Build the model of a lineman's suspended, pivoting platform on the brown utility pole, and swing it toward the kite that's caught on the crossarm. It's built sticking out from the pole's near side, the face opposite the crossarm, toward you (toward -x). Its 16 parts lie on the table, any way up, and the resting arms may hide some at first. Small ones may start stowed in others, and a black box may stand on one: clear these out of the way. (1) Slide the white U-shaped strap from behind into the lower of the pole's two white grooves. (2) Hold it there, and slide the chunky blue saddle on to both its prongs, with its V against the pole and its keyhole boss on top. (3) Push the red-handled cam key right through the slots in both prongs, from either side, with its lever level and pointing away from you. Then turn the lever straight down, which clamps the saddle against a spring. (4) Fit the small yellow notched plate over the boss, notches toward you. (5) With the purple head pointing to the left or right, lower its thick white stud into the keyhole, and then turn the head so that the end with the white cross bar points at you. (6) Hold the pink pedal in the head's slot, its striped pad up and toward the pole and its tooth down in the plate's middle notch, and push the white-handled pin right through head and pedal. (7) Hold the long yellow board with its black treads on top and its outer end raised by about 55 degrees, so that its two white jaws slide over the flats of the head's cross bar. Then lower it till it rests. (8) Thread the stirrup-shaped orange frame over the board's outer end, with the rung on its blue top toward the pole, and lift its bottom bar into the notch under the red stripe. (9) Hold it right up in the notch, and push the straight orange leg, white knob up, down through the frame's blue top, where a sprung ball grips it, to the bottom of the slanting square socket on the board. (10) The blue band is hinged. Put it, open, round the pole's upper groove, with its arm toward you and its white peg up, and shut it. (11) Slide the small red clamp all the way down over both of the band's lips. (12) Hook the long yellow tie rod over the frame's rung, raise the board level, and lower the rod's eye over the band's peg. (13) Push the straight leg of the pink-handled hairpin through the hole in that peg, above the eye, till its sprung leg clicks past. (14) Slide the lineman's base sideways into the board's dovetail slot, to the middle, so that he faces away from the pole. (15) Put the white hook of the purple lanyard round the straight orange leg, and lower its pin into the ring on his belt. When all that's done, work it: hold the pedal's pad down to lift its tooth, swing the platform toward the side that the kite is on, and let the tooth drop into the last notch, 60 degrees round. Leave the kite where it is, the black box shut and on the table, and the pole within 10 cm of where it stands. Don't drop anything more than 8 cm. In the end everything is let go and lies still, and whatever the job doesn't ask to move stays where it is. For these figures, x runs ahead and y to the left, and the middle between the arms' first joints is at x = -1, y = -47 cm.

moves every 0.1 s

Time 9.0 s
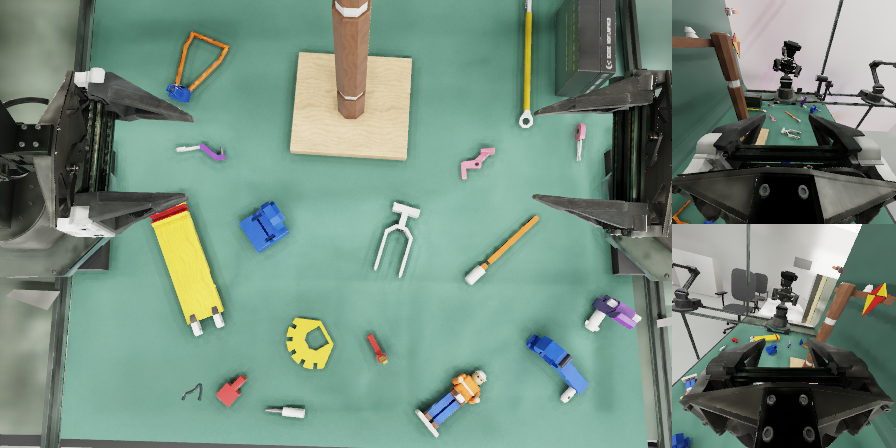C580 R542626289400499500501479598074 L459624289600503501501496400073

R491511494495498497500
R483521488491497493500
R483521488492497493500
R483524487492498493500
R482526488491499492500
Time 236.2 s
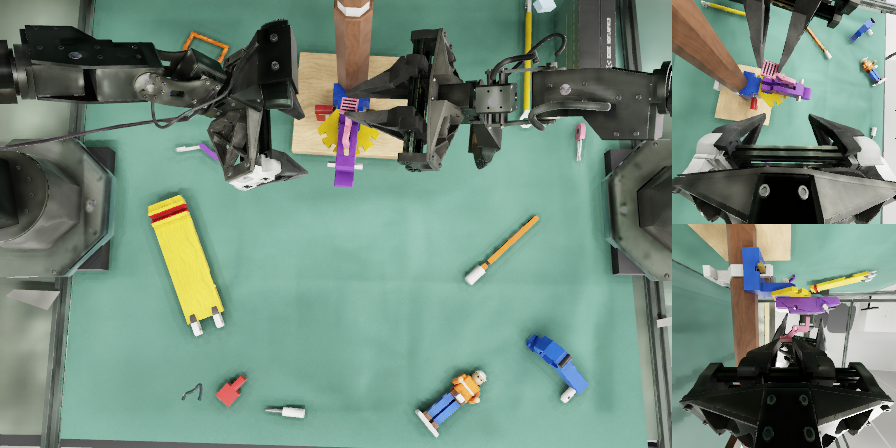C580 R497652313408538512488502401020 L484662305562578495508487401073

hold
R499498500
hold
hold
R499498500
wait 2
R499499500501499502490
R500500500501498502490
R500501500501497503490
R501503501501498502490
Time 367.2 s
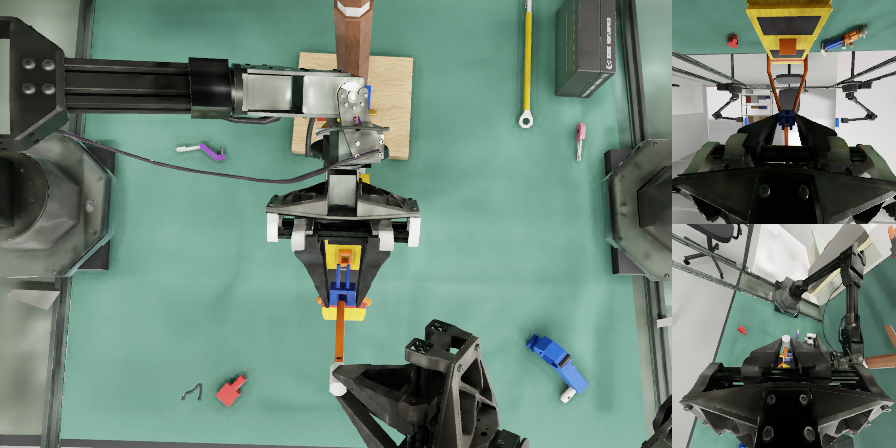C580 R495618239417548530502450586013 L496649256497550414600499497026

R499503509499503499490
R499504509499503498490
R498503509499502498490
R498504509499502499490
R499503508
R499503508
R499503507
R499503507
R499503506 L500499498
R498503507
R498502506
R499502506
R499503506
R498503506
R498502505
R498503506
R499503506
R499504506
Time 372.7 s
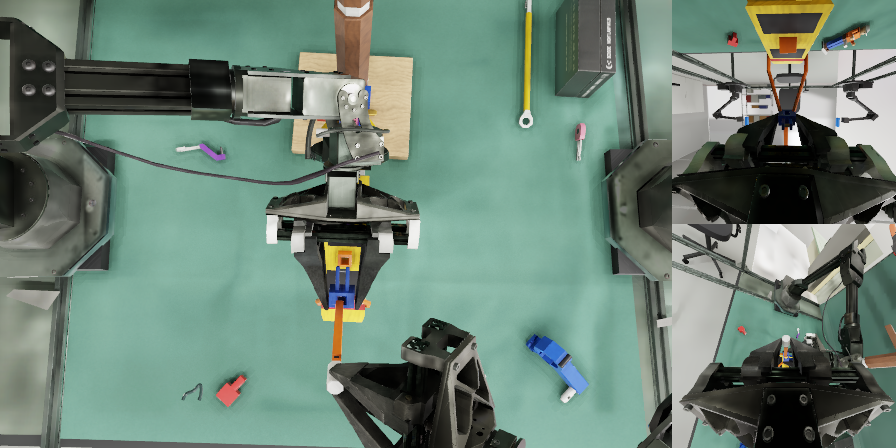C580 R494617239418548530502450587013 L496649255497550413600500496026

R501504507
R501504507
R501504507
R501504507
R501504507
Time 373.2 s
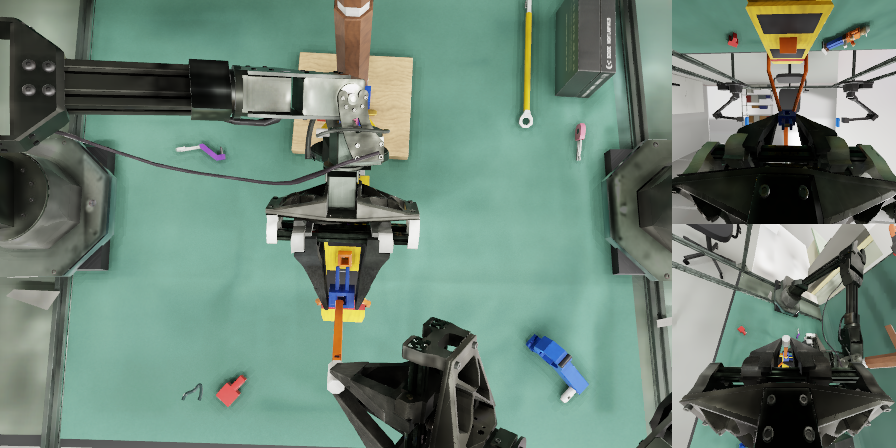C580 R494617240418548530502450587013 L496649255497550413600500496026

R500504507
R500503506
R500502504
R500502503
R500501503
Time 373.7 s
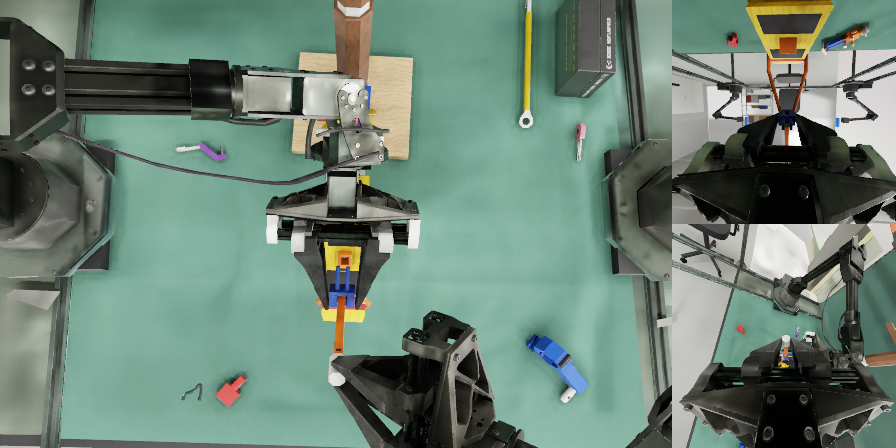C580 R495618241418549531503450587013 L496649256497550413600500496026

hold
hold
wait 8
R500501501
R500503502
R500504503
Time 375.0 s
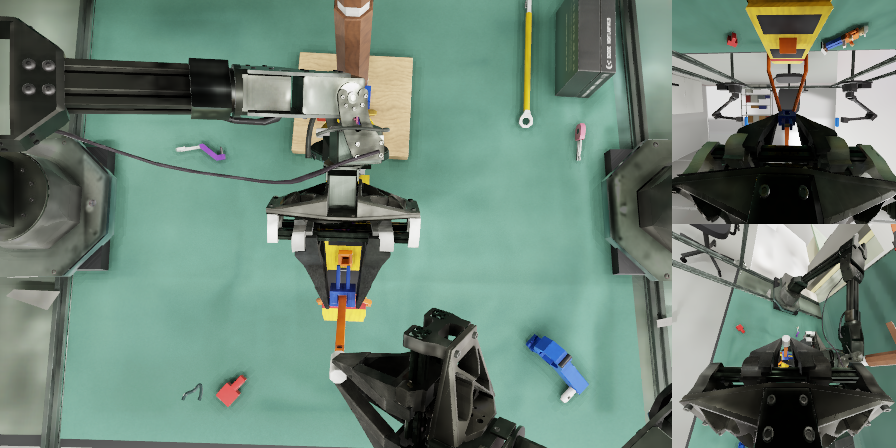C580 R495619241418549531503450587013 L496649256497550413600500497026

R499506503
R499508505
R499510506
R498515508
R498517510
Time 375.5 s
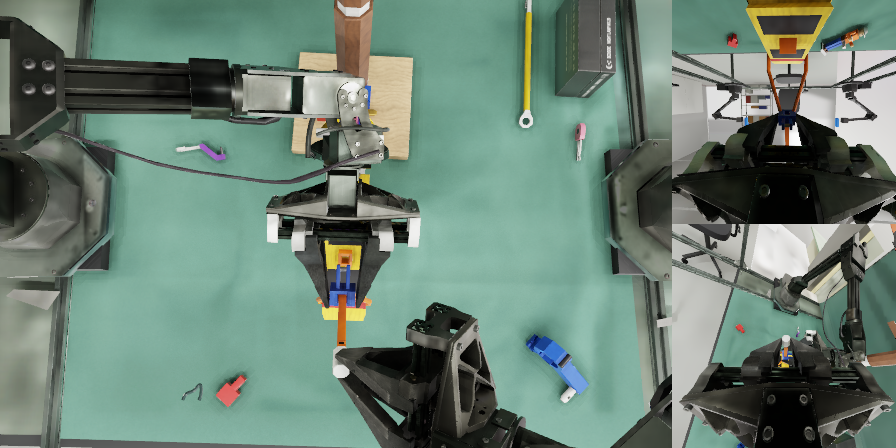C580 R495621243418548530503450587014 L496649256497550413600500497026

R498518511
R498517510
R497517510
R498517510
R498517510
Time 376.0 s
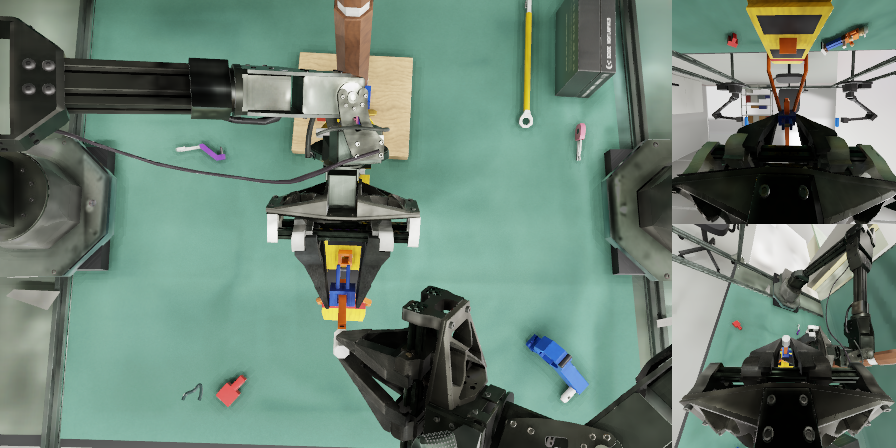C580 R495627246418549530503450587014 L496649256497550413600500497026

R498517509
R498517510
R498517510
R498513507
R498512507
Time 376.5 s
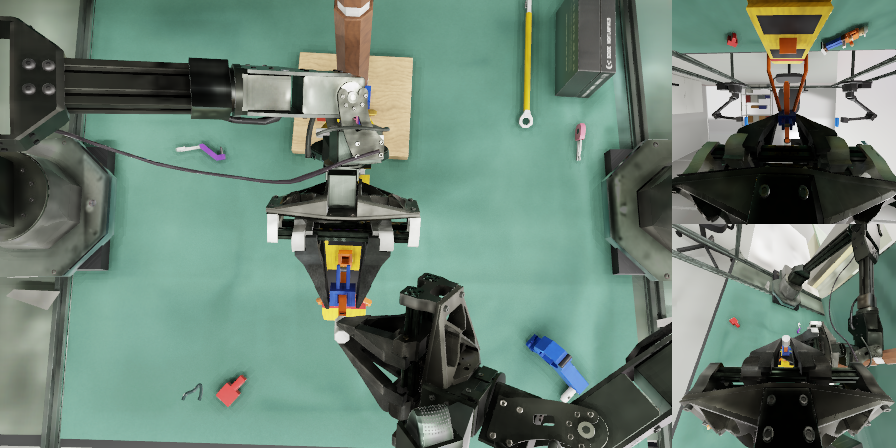C580 R495632249418548530503450587013 L496649256497550413600500497026

R498512506
R498509506
R498510506
R498509505
R498510505
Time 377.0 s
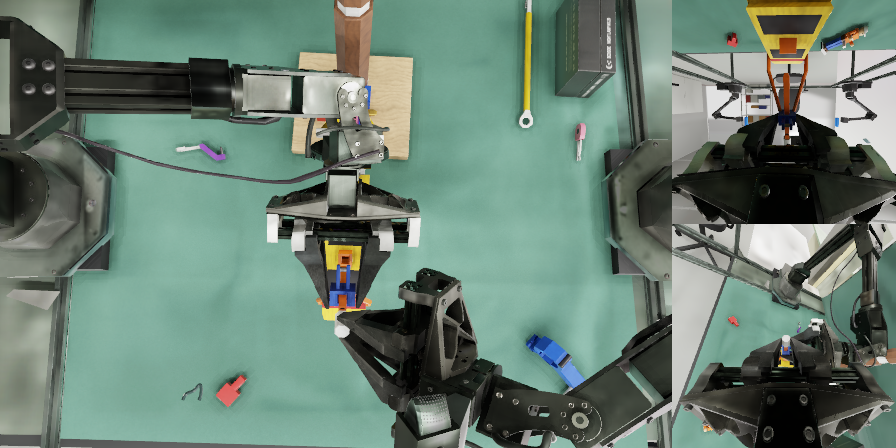C580 R495634250418548530503450587013 L496649256497550413600500497026

R498510506
R498508505
R499506504
R498505503
R498505504
R498505503
R499505503
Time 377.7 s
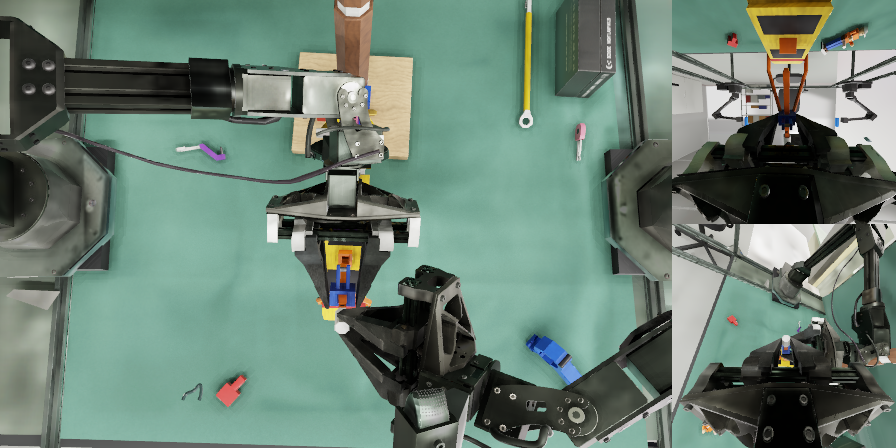C580 R495635251418548530503451587013 L496649256497550413600500497026

R498505502
R499505503
R499504502
R498503501
R499504502
R499502501
R500502500
hold
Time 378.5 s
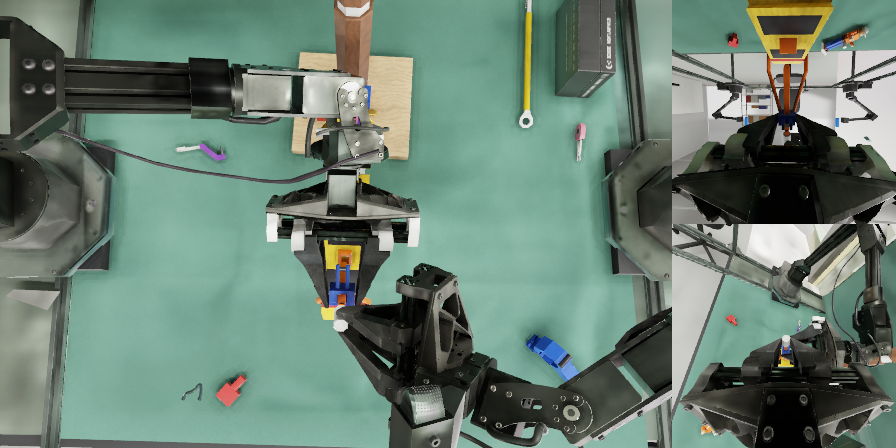C580 R495636251418549531503450587013 L496649256497550413600500497026

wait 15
R500502500
R500503501
R500503502
R500503501
R500502501
R500501501
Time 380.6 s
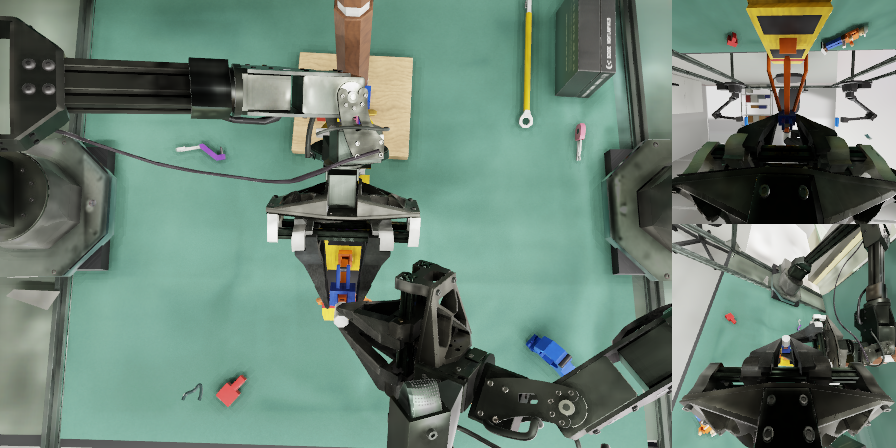C580 R495638252419549531503450587013 L496649256497550413600500497026

R500503501
R500502502
R500502501
R500502501
R500502501
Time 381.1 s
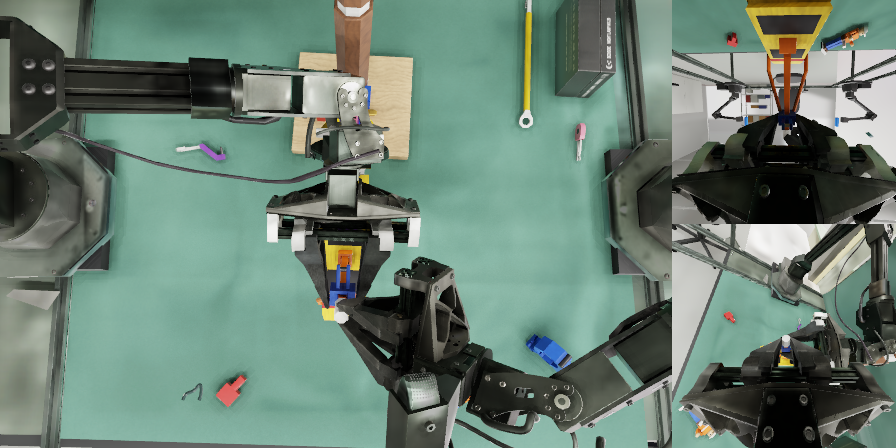C580 R495639253419549531503450587013 L496649256497550413600500497026

R500502500
R500502501
R500503501
R500503501
R501504502
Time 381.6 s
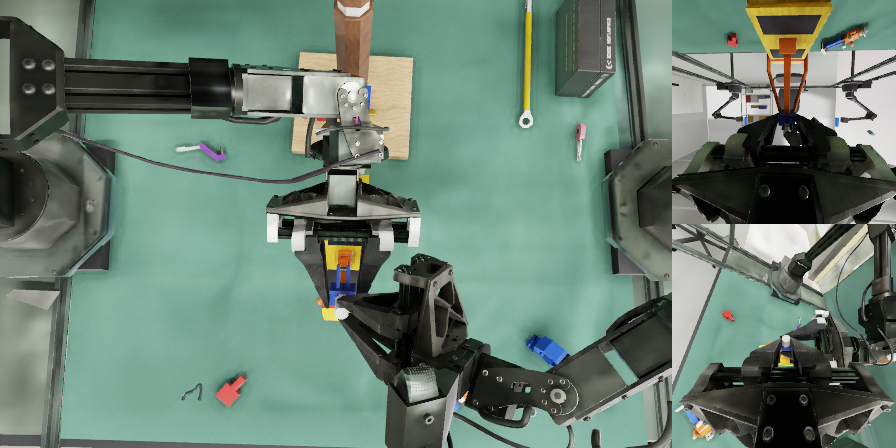C580 R495641254419549531503450587013 L496649256497550413600500497026

R500503502
R500502501
hold
hold
hold
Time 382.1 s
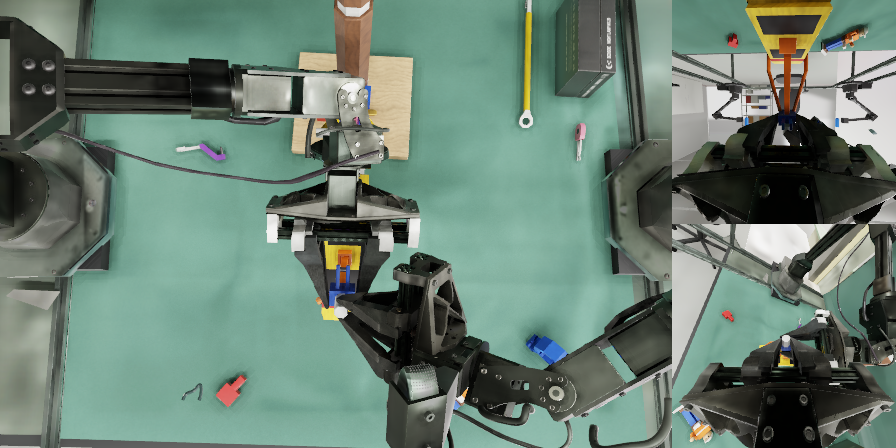C580 R495642255418548531503450586013 L496649256497550414600500497026

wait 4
R500500500499501500514
R500500501499501499511
R500500501500500500508
R499498495
R500498493
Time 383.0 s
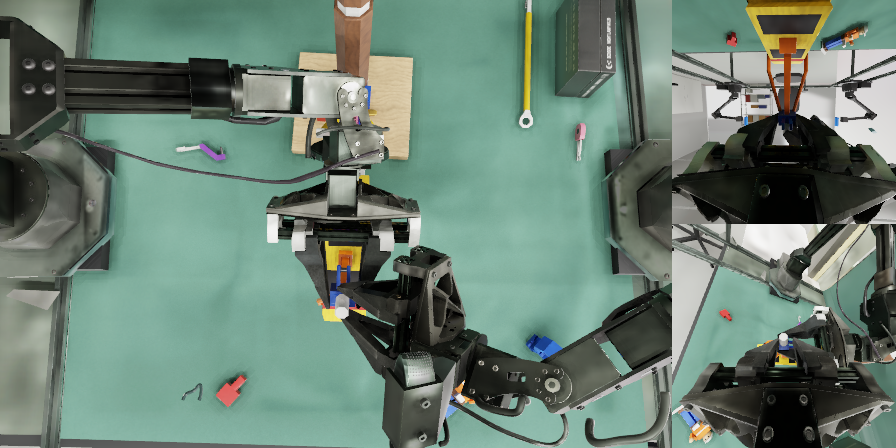C580 R495643256419549532504451587023 L497648256498549413600499497026

R500497494
R500497495
R500498496
R500498496
R500499497
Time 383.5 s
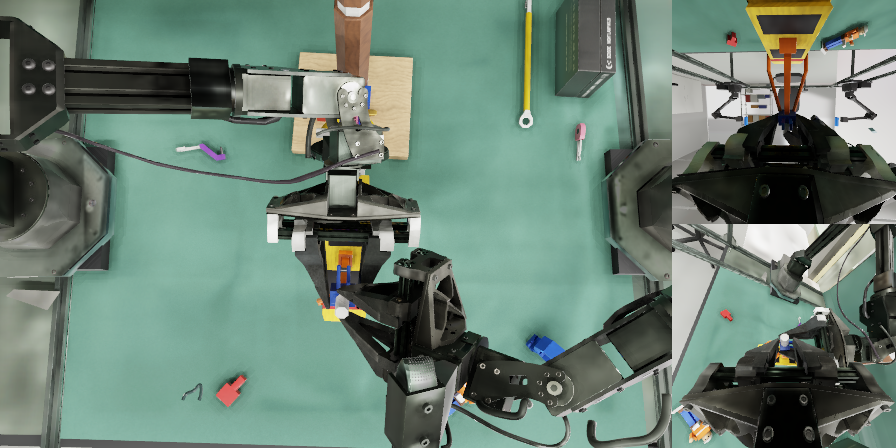C580 R495642256419549532504450587023 L497648256498549413600499497026

R500498499
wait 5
R505497497
R510494495
R514492494
R515490495
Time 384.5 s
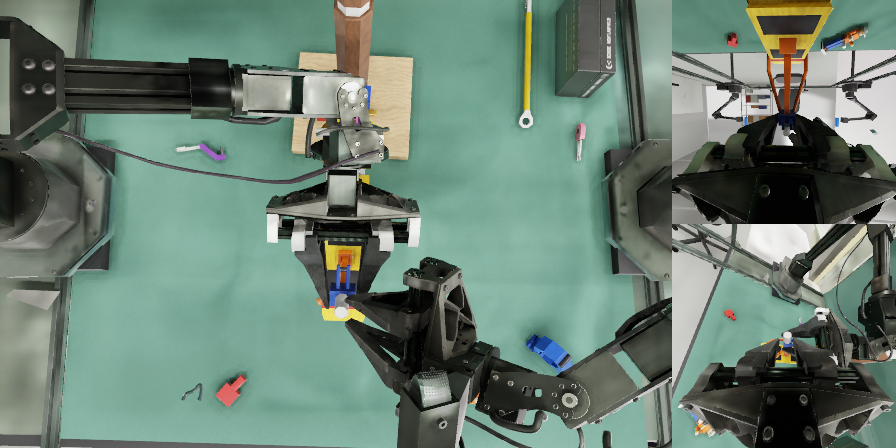C580 R498641253418549531503450587023 L496649256497550413600500497026

R511493498
R510495500
R509496501
R510495500
R510496499
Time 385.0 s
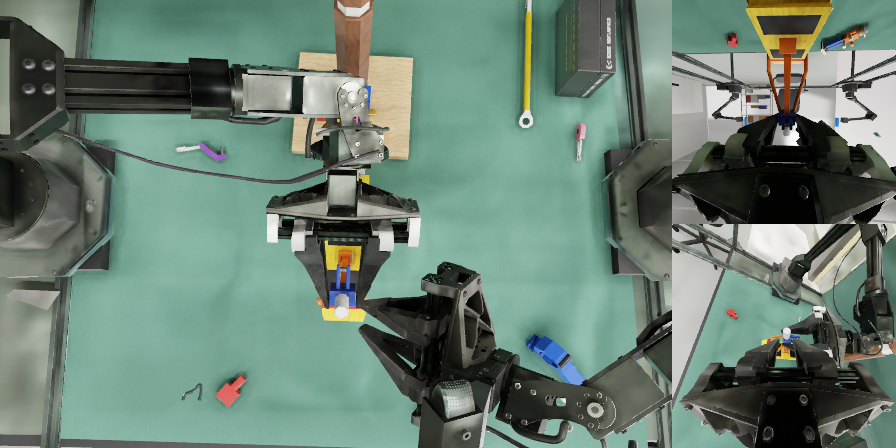C580 R501638252418548531503450587023 L496649256497550413600500497026

R507498501 L500502499
R504500503 L500502498501500501490
R503500503 L500503497502500500490
R503500502 L500505496503500500490
R503500503 L500503497
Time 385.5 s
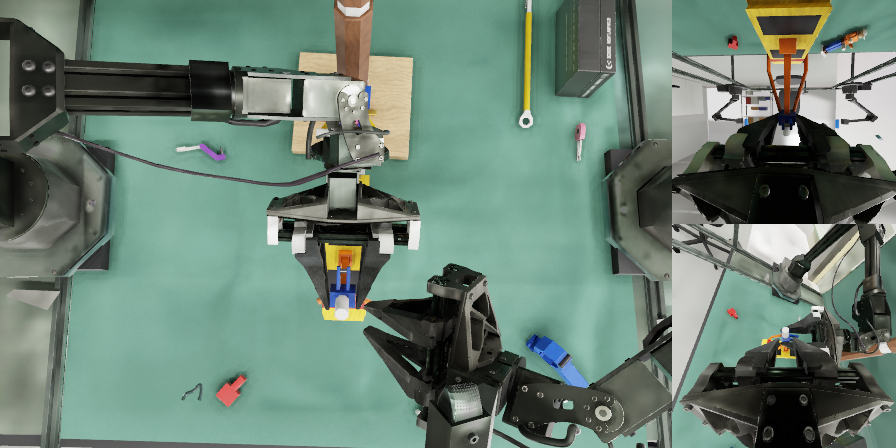C580 R502638252418549531503450587023 L496650255497552414600499496026

R503500502 L499501497
R502500502
hold
hold
hold
hold
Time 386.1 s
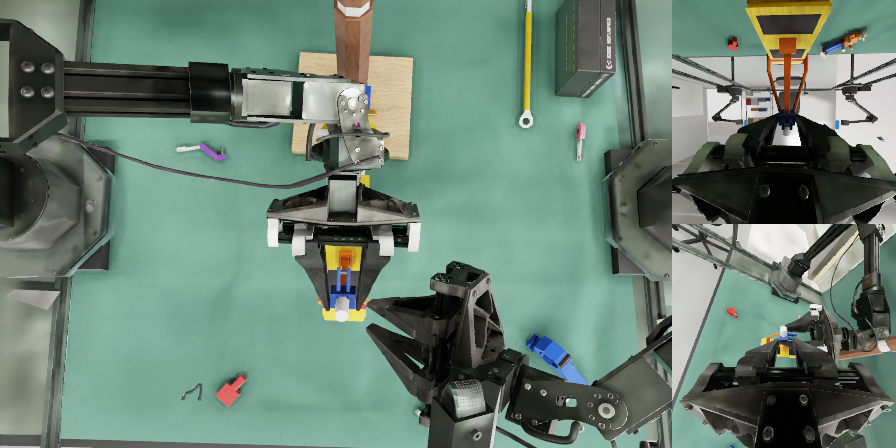C580 R502638252419549531503450587023 L496650255497552415600499497026

L499500499500500500514
L500500500500500501511
L499500499499500500508
hold
hold
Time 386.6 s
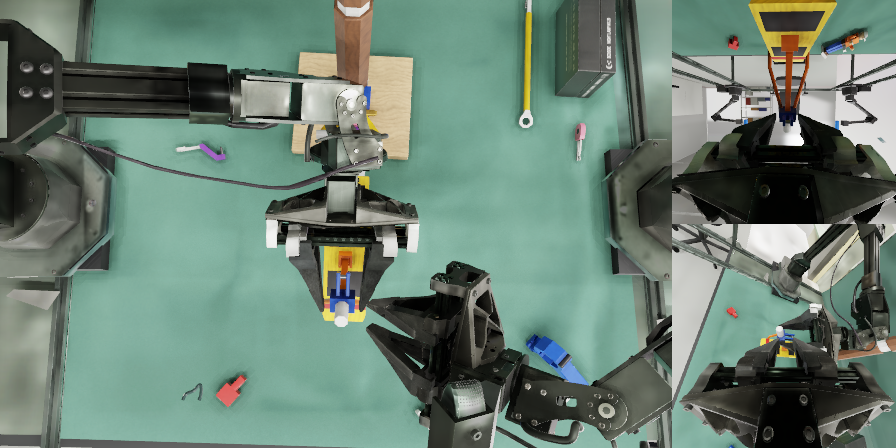C580 R502638252419549531503450587023 L496650255497552415600500497036

hold
hold
hold
hold
hold
R514502495498503499517 L501496509
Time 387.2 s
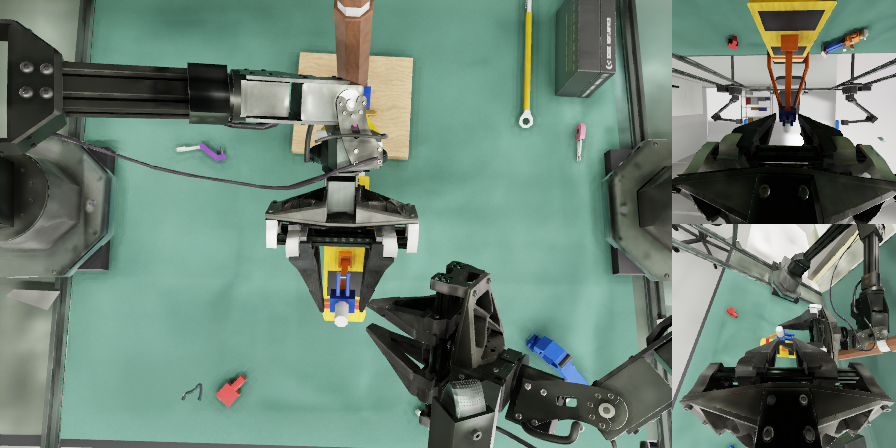C580 R503638252419549532504451587027 L496650255497552414600500497036

R527505491496506499517 L502491518
R525505489496504499509 L502491516
R526511489495505499500 L504489516
R528519491494508499500 L503488513500499499500
R532524490493510499500 L504486512500499498500
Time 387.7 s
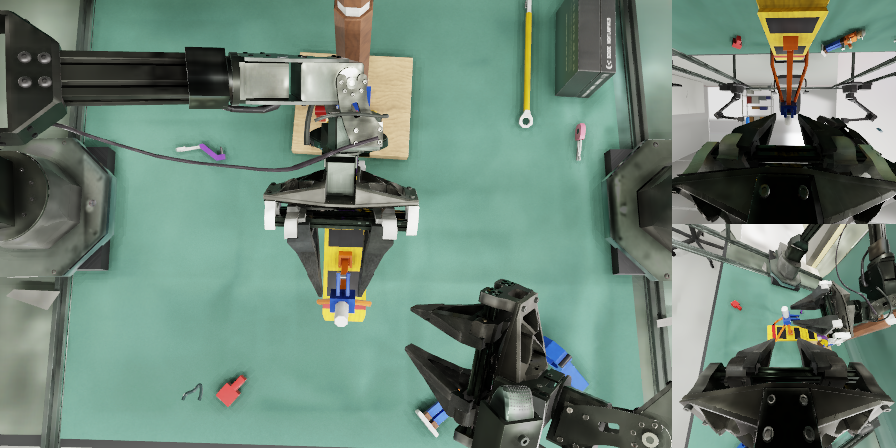C580 R515642249423553535513459590040 L496647259497551414600500496036

R523518491496506499500 L504489511
R523517492496506498500 L504484507498499497500
R527522492494508498500 L505480504497499495500
R532526491493510498500 L506475503496499494500
R523519492497506498500 L505481503498499495500
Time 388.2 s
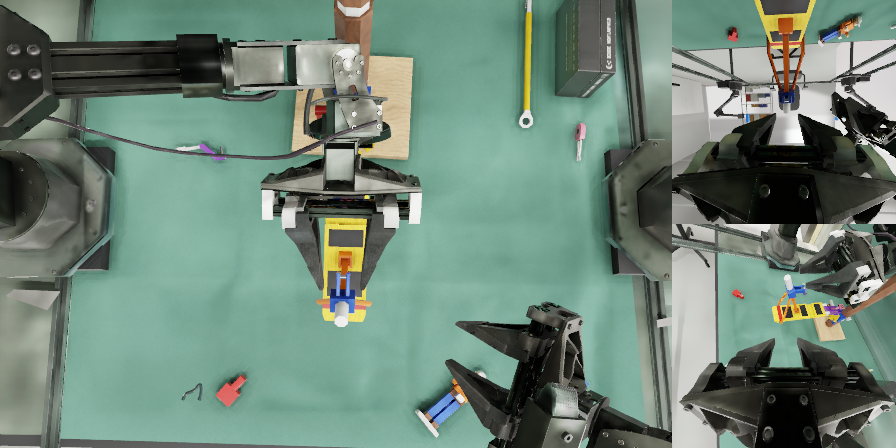C580 R526650245428558538524468592040 L496641260499548412600496497036

R523519492497506498500 L505475502496498493494
R527524492495509498500 L505466500493498490494
R533530489494510497500 L505458498492498488500
R523523492498506497500 L504471500495498492500
R523522493498506498500 L502469497495499491500
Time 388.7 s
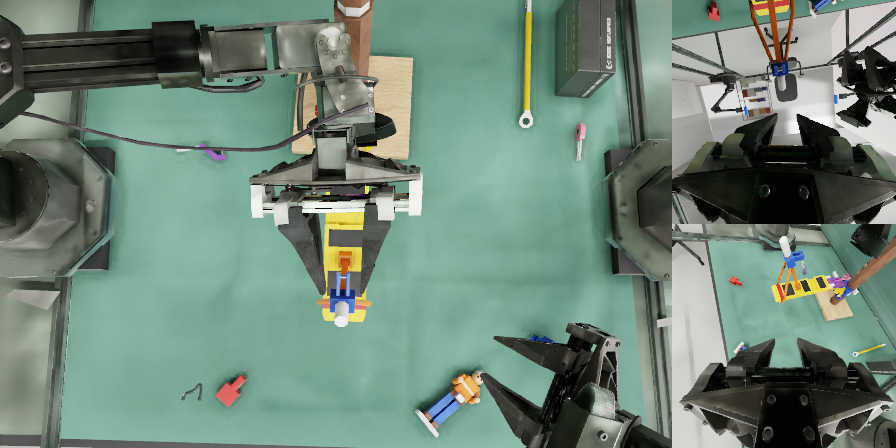C580 R537657241433563541534477591040 L497630258505540408599485499031

R527525493496508498500 L501464494494500490500
R533529490495509497500 L500456490493500488500
R524522493498506497500 L500468492495500491500
R524522494498506498500 L494481482500502494500
R528525493496508498500 L490490472504504497500
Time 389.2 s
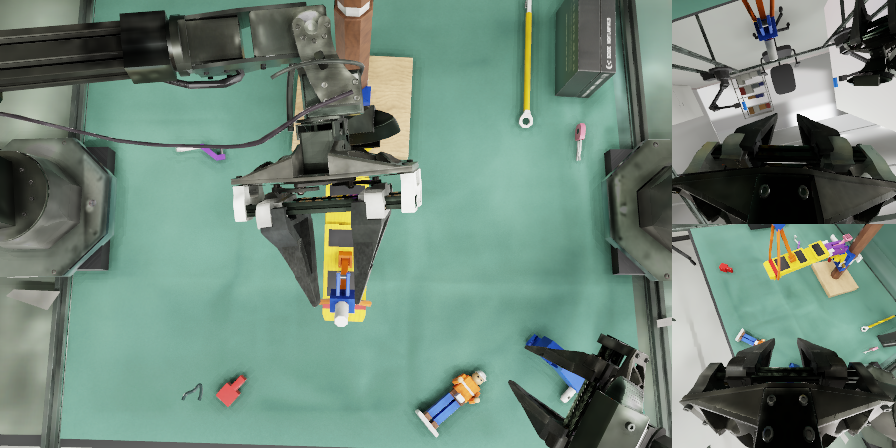C580 R548665238440568542546486588040 L495618254509534406597474500031

R534529491495510497500 L485493464507505498500
R524521494498506497500 L489497474505504500500
R524522495498506498500 L490508479508503502500
R528525494497508498500 L489518481511502505500
R534529492496509498500 L487523476513503505500
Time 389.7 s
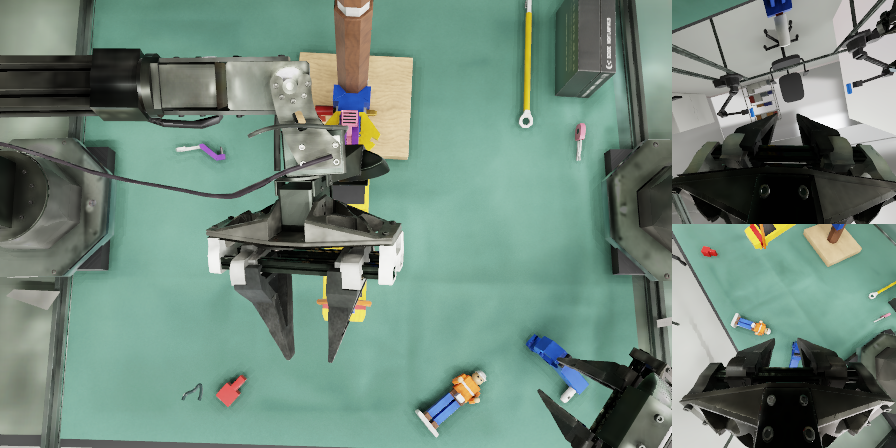C580 R559673234447573542557494582040 L490620243503545411597476491031

R536530491495509497500 L483527472515504505500
R536530492495510497500 L483530474517504505500
R530525494497508497500 L486526481515503504500
R526523496498506498500 L486528483516503503500
R525522497498506498500 L484531484519503503500
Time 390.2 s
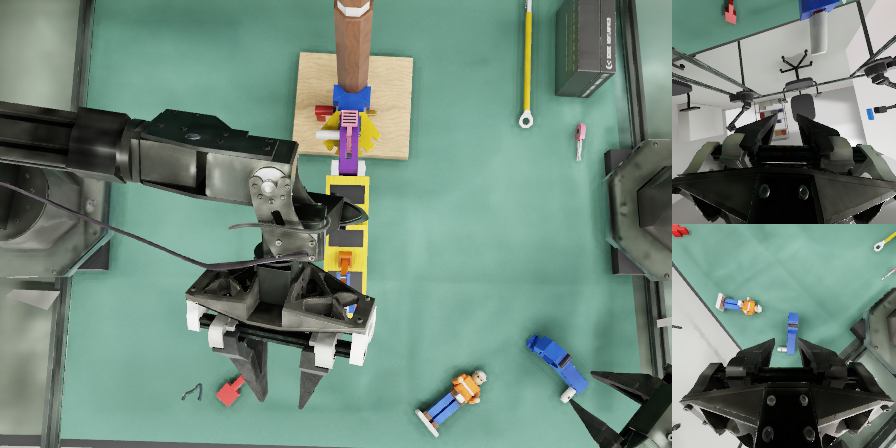C580 R572682230454579541568501574040 L483631234495565424597485482031

R520518498499505498500 L488525488515503502500
R511512501 L486526488516504500500
R505508504503500499500 L485532489519503500500
R503507504503500499500 L484534489522503498500
R502506504503500499500 L482534488523505497500
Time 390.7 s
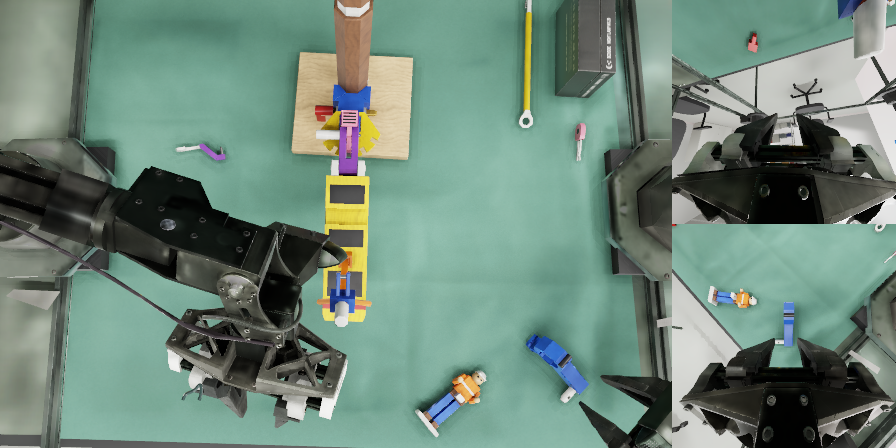C580 R575685228456580540570503571040 L476643228492583445596491473031

R502506504503500499500 L484532492523505495500
R502506504503500499500 L487530495523505493500
R502504503 L489528496522505491500
R501502502 L490526497522506490500
R501501501 L491524496520507488500
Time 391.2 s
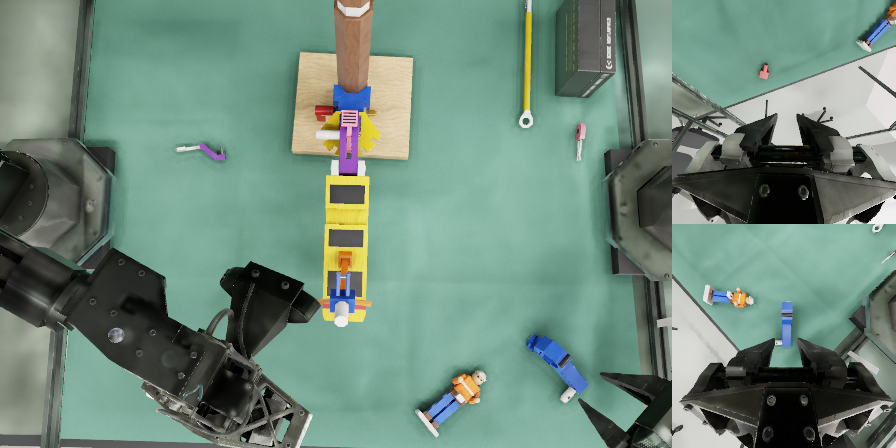C580 R576686229457580542570501571040 L469655225499597474592491463031

L493522496520507487500
L494520495518508486500
L495519495517509485500
L495520494517511485500
L496522494516512485500
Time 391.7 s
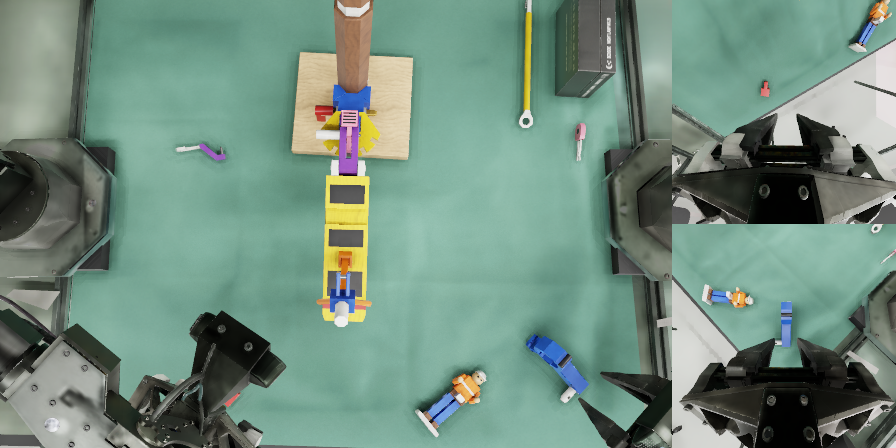C580 R576686229457580542570500571040 L465662221518598497584483448031

L494530498515512491500
L493539504513511496500
L494540507512508499500
L495537511509505502500
L495534512508503504500
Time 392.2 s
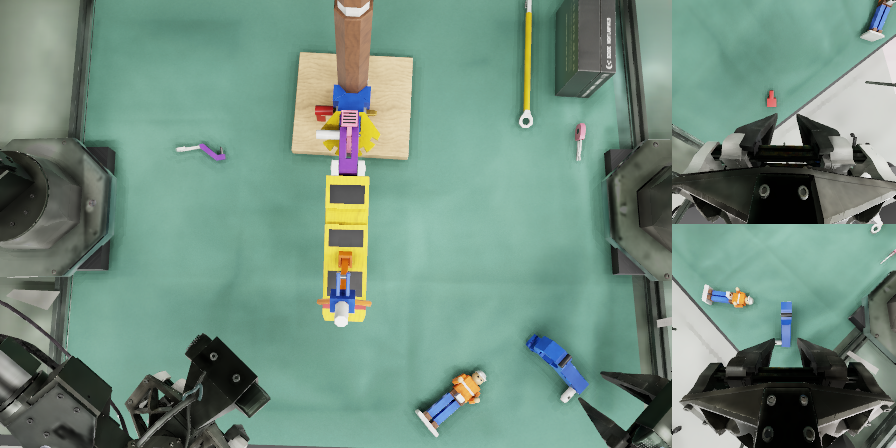C580 R576686229457580542570500571040 L462674222522597508576488436031

L496531512506502504500
L497527511505502504500
L499520509505501503500
L500517509504500503500
L500517510504500503500
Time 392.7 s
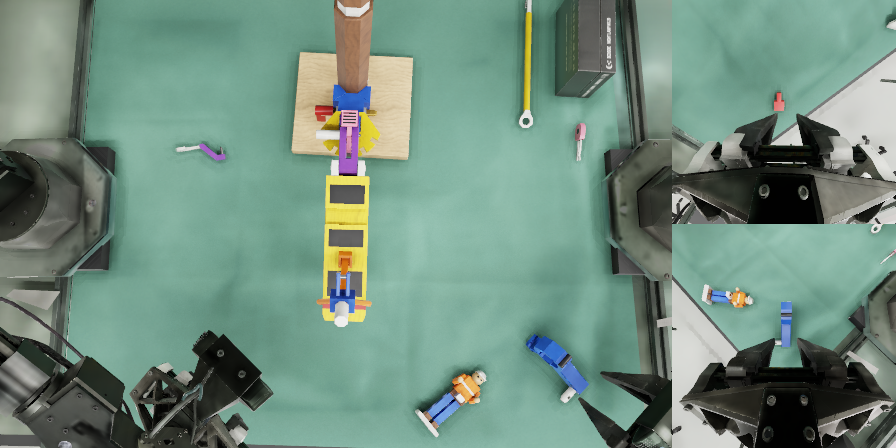C580 R576686229457580542570500571040 L459681224518598511575494434031

L500517510504500503500
L501516510504500502500
L500515510504501502500
L501515510504501503500
L501515509504500503500
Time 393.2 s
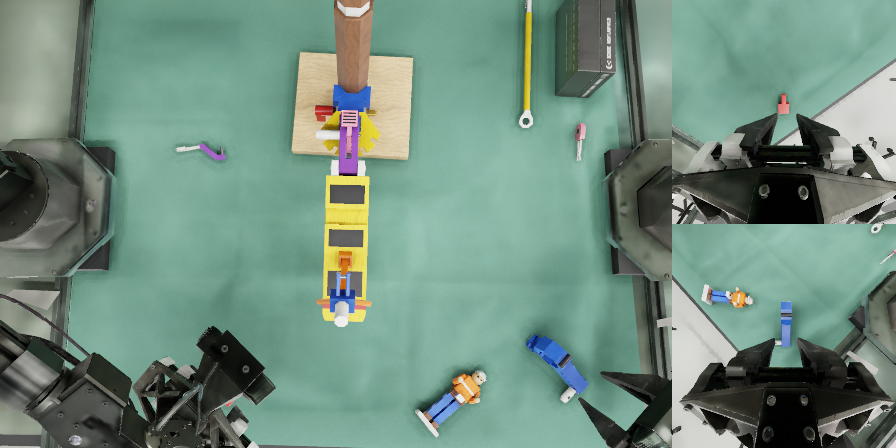C580 R576686229457580542570500571040 L458685226515598512575497434031

L502513508503500502500
L502511507503500501500
L502509507
L502508506
L503507506
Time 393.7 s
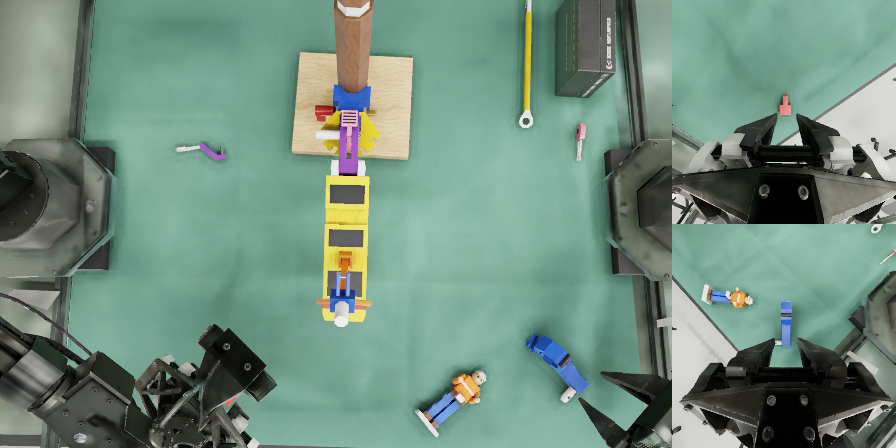C580 R576686229457580542570500571040 L458686226514598513575498434031

L503507506
L503506505
L502504503
L501502501
hold
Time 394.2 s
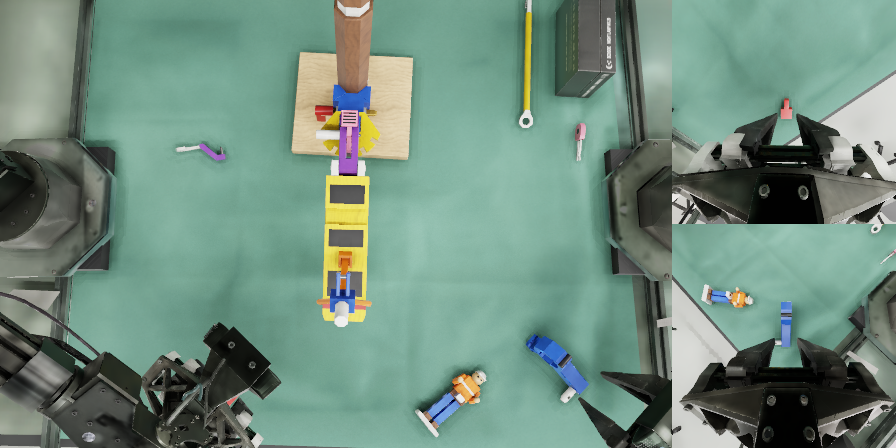C580 R576686229457580542570500571040 L458688228513598515575500433031

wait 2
R495508504 L501508501
R492515507 L502516503
R492513507 L502514503
R491511508 L502514503
R492512508 L501514502501500500500
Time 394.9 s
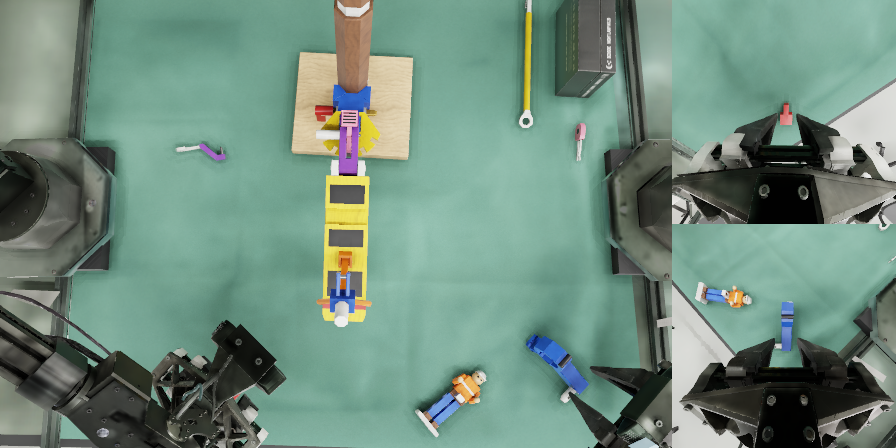C580 R574690231457580542569500572040 L459693228514598515574500433031

R491513509 L501514502
R493509507 L501510501
R494507506 L501507502
R494507506 L501507501
R494508507 L501507502
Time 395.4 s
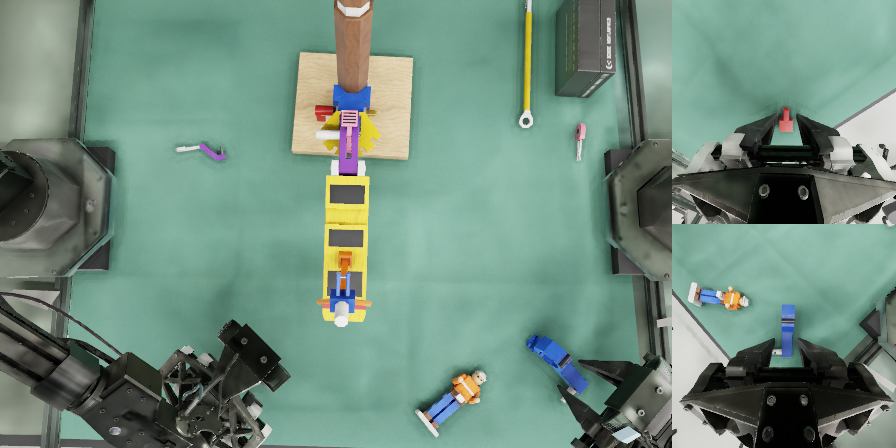C580 R572694233457580542569500572040 L460697229514598516574501433031

R495507507 L500507502
R495506506 L500506501
R495506506 L501506501
R496505505501501501492 L500505501500499500491
R497503503500501501492 L499503501500499501491
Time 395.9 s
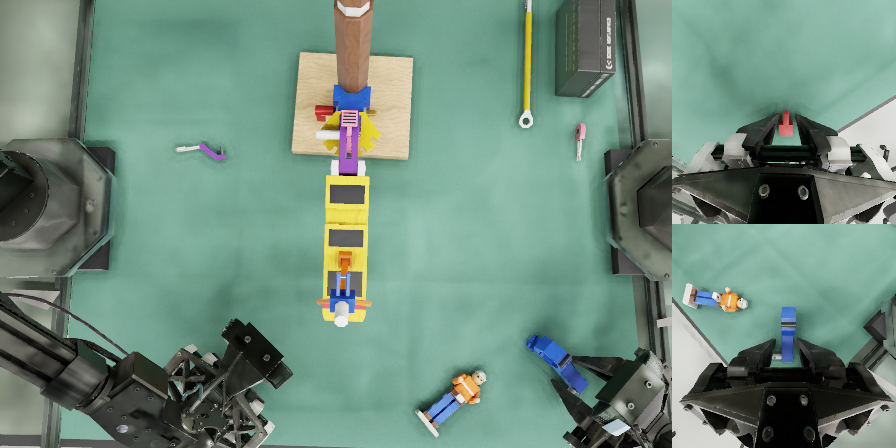C580 R571696234456580542569500572035 L460700229513598516574501433025

R498501503 L499501501500499501495
R499501503
R498501503
R498501503
R499501502 L500499500500500500495
R499500502 L500500500500500500495
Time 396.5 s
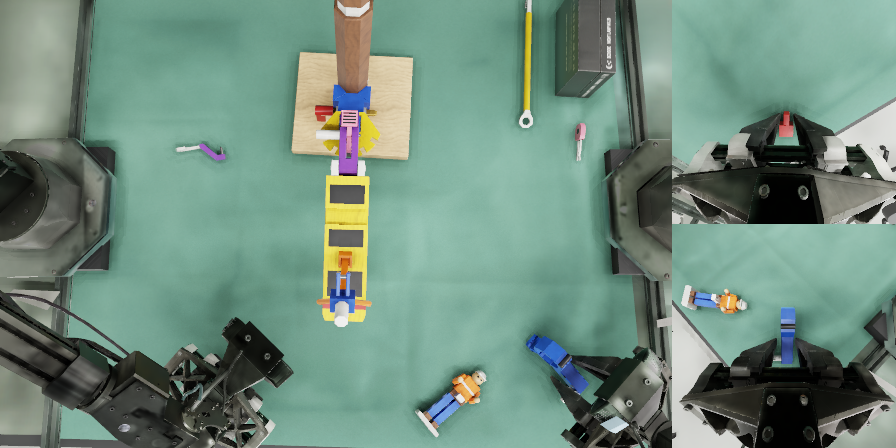C580 R571696234456580542570501572032 L460700229513598516575501433020

hold
hold
hold
hold
R500500500500500500489 L500499500500500500490
R500500499500500500489 L500499500500500500490
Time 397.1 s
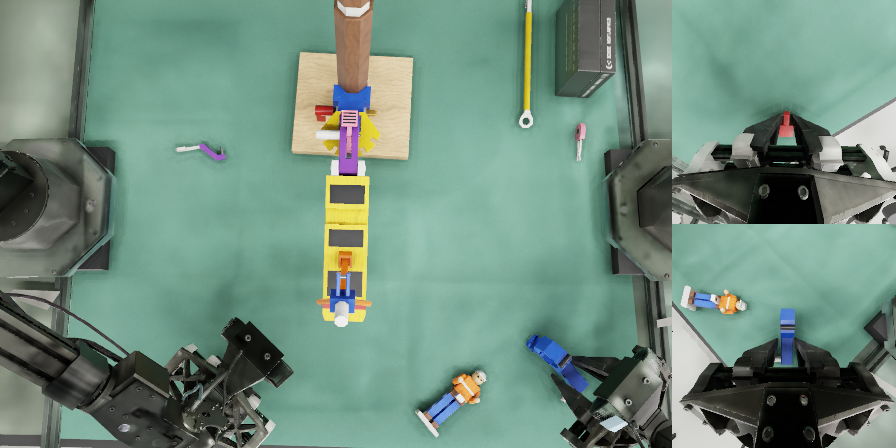C580 R570696235456580542570500571025 L460700229513598516575501433012

R500500500500500500494 L500499499499500500494
L500499499
hold
hold
R500500500500500500486
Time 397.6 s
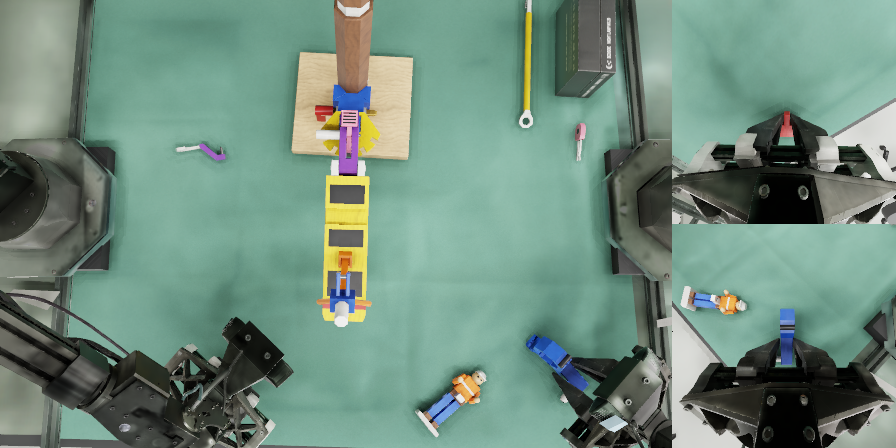C580 R570696235456580542570500571021 L460700229513598516575501434009

R500500500500500500486
R501500500500500500489
R501500499500500500489
R501500499500500500489
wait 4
R500490500 L501488499
R499481499 L501476499
R496476501497500499490 L509466494498501497500
